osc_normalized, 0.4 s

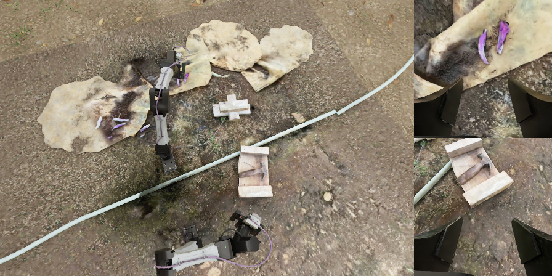R 310 -212 376, 69 58 -43, 64 -77 -1, 86. L 225 748 265, 25 48 -84, 86 -50 -3, 79. Camera 121 -145 1512, 11 31 -94, 94 -34 0

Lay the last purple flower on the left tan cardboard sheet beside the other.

[0.000, 0.000, 0.000, 0.000, 0.000, 0.000, -1.00, -0.028, -0.036, 0.058, 0.006, -0.009, 0.000, -1.00]
